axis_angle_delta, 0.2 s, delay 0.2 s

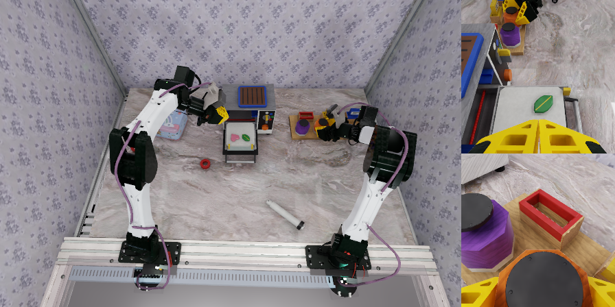R 503 -321 51, 61 63 -48, 72 -69 1, 52. L 411 66 212, 1 -87 -50, -100 -1 -1, 0. Camera -167 13 906, 53 4 -85, 3 -100 -2

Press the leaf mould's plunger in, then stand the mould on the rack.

right position: 0.0 0.0 -0.2; rotation: 0.29 0.96 -0.01 0.3; gripper: 4.3
left position: 0.0 0.0 0.0
